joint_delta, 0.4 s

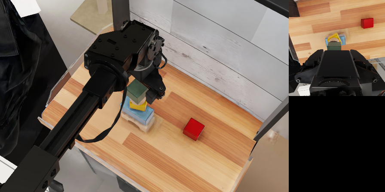R joints 6 1 15 1 75 14, 292 25 167, 1 0 -100, -17 -98 0, 52. Camera 79 -120 773, 31 19 -93, 54 -84 0

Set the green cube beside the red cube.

R508501498494503502501
